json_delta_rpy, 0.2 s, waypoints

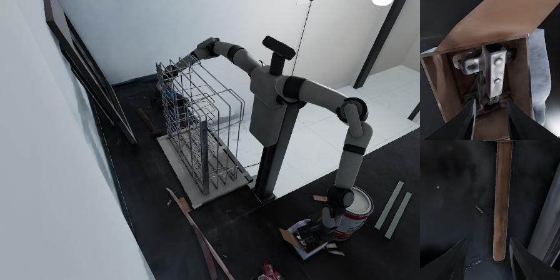R 448 -497 128, 31 -8 -95, 95 8 30, 41. L 173 565 95, 11 -18 -98, -18 -97 15, 31. Camera 730 748 1033, -34 -63 -70, -88 47 0

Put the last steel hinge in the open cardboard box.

{"right": {"position": {"x": 0.1, "y": 0.0, "z": 0.1}, "grip": 0.46}, "left": {"position": {"x": -1.6, "y": 3.5, "z": 38.2}, "rotation": {"roll": 0.1, "pitch": -0.1, "yaw": 0.2}}}
